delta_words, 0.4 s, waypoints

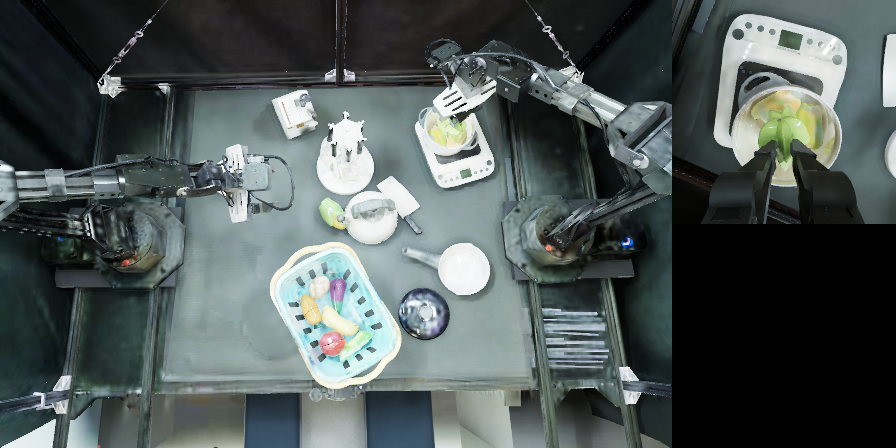R 273 877 473, 0 100 1, -86 0 -51, 10. L -131 884 318, 67 72 20, -8 -20 98, 64. Camera 1004, 0 97 26, 100 -1 0

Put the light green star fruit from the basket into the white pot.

R left 2 down 12 near 2 tipaway 0 close 10 L right 0 tipaway 0
